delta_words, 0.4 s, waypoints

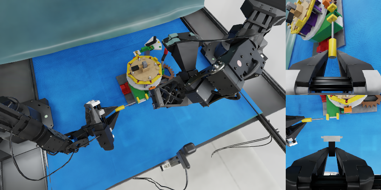R 75 401 208, -31 89 33, 91 18 37, 11. L -88 567 227, 63 37 68, 29 71 -64, 13. Camera 646, 2 89 46, 100 -2 0

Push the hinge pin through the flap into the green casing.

R left 30 down 134 away 4 tipaway 7 ccw 1 tipright 6 close 11 L right 0 tipaway 0 close 13
